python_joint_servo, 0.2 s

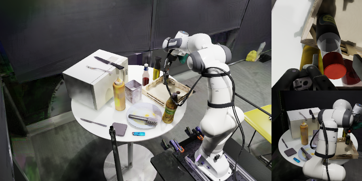R joints -1 25 -19 -96 25 127 -68, 684 -177 150, 21 16 -97, -60 80 0, 55. Camera -372 732 1031, 67 -39 -63, -50 -86 0
arm.servo_j([-0.024, 0.445, -0.335, -1.681, 0.433, 2.219, -1.189])
arm.gripper.move(0.055)

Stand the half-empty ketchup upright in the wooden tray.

arm.servo_j([-0.027, 0.445, -0.336, -1.673, 0.431, 2.212, -1.189])
